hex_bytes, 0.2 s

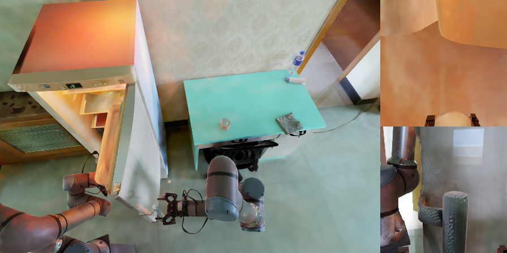R -172 1138 170, -97 25 2, 3 0 100, 88. L -332 1138 349, 84 47 27, 31 -1 -95, 37. Camera 1331, 0 86 50, 100 0 0

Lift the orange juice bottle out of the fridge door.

8228017B080080080000187D7F77B1800800800FF6
